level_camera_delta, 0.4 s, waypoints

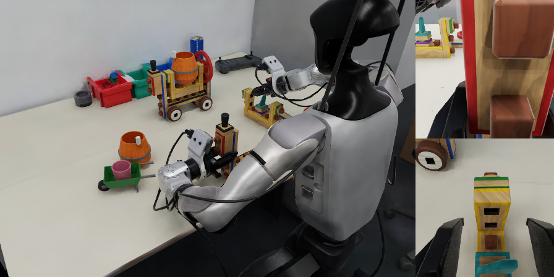R 169 513 1026, -53 52 67, 78 1 62, 44. L 54 521 703, 80 -2 60, 60 1 -80, 31. Camera 625, 0 57 82, 100 0 0

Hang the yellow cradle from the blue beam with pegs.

R499498503501500500501 L500500500500500500469
